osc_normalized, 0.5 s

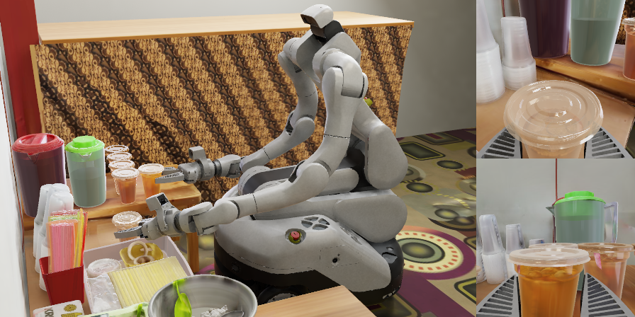R 521 -246 143, 96 26 6, 26 -97 0, 76. L 646 21 73, 62 -69 -37, -74 -67 0, 79. Base. Camera 725 1669 908, -25 -91 -34, -96 27 0

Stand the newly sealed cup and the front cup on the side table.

[0.002, 0.024, -0.011, 0.001, -0.001, -0.004, -0.17, 0.000, 0.000, 0.000, 0.000, 0.000, 0.000, -0.30, 0.000, 0.000, 0.000]
